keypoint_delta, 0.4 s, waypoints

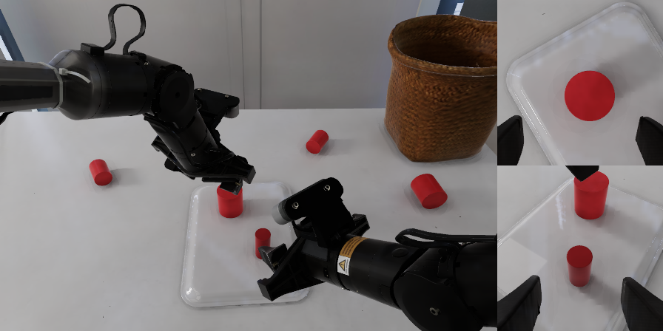R 41 384 290, -49 58 65, 80 1 60, 58. L -61 368 407, 19 92 35, 88 1 -48, 81. Camera 472, -2 64 77, 100 2 0

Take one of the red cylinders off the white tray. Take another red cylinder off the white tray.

R472544535503500503495499498 L515561517498499500506499497
